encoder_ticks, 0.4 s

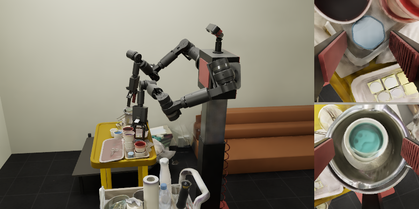R joints -45 76 86 -98 27 127 64, 498 -210 164, 16 -8 -98, -42 -91 0, 81. L joints 18 93 -29 -59 -56 96 -139, 457 92 30, 8 15 -99, 89 -46 0, 55. Camera 514 1774 883, -10 -93 -34, -99 11 0
1539,2913,3025,929,2359,3495,2776,81,2247,3110,1715,1380,1413,3141,463,55

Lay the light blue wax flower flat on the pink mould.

1539,2913,3025,929,2359,3494,2776,81,2254,3109,1718,1383,1417,3133,465,49
